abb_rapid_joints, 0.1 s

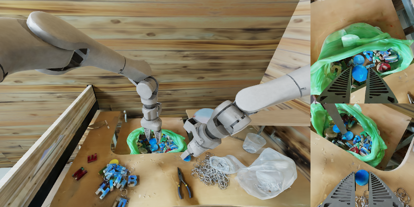R joints 51 -51 -149 -133 122 -21 -33, 272 -124 99, 28 20 -94, 57 -82 -1, 38. L joints -36 13 132 -75 -159 48 31, 368 39 94, 4 -5 -100, -39 -92 3, 45. Base. Camera -114 22 645, 84 1 -54, 1 -100 0
T_ROB_R: MoveAbsJ [50.9,-50.9,-148.8,-132.7,122.0,-21.1,-32.9], vmax, fine, tool0;
T_ROB_R: g_MoveTo 37.5;
T_ROB_L: MoveAbsJ [-36.1,12.8,132.4,-74.8,-158.8,48.5,31.3], vmax, fine, tool0;
T_ROB_L: g_MoveTo 44.8;
Set_base [0.0,0.0,0.0];

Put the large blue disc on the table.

T_ROB_R: g_MoveTo 33.9;
T_ROB_L: MoveAbsJ [-40.0,16.3,132.6,-85.7,-160.2,44.6,34.6], vmax, fine, tool0;
T_ROB_L: g_MoveTo 35.3;
Set_base [-0.2,-0.1,0.0];
